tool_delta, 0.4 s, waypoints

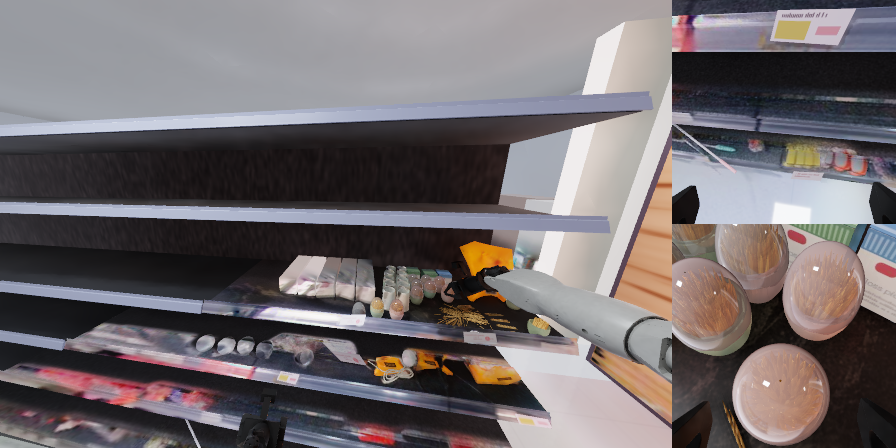R 513 470 737, -28 68 68, 92 0 39, 76. L -227 774 458, -10 63 77, 99 16 -1, 90. Base. Camera 526, 0 23 97, 100 0 0

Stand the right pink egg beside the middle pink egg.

R502496531500500499496 L500500500500500500499 B500500500
